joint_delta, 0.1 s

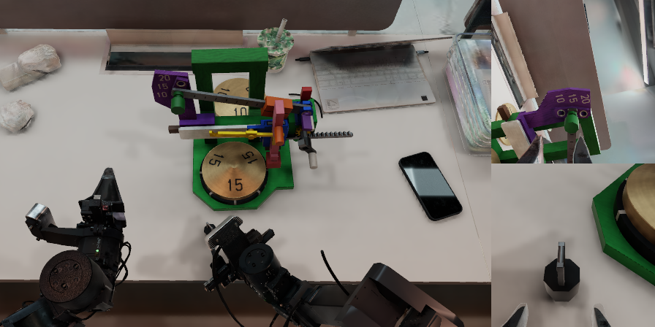R joints 56 114 42 43 8 3, 280 69 26, 58 64 -50, 74 -67 0, 42. L joints -43 42 25 20 -53 -76, 278 230 285, 99 16 -3, 6 -19 98, 19. Camera 17 -5 862, 48 4 -88, 11 -99 1

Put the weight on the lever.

R495536537501498496501 L500500500500500500499
